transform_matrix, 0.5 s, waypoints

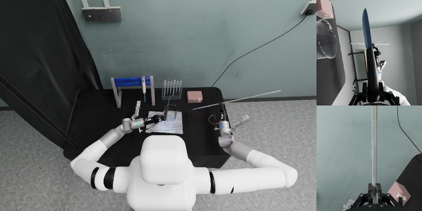R 513 -386 241, 100 -5 2, -1 -50 -86, 8. L 418 -10 219, 28 -96 1, -10 -2 99, 23. Camera -136 5 1222, 54 2 -84, 3 -100 0
right matrix: -0.052 -0.013 0.999 0.513 -0.862 -0.504 -0.051 -0.386 0.504 -0.863 0.015 0.241; gripper: 0.008
left matrix: 0.955 -0.103 0.277 0.418 0.277 -0.017 -0.961 -0.010 0.104 0.994 0.012 0.219; gripper: 0.023

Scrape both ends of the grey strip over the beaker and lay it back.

right matrix: -0.044 -0.007 0.999 0.511 -0.964 -0.264 -0.044 -0.321 0.264 -0.965 0.005 0.206; gripper: 0.002
left matrix: 0.955 -0.106 0.277 0.418 0.277 -0.017 -0.961 -0.010 0.107 0.994 0.013 0.218; gripper: 0.014
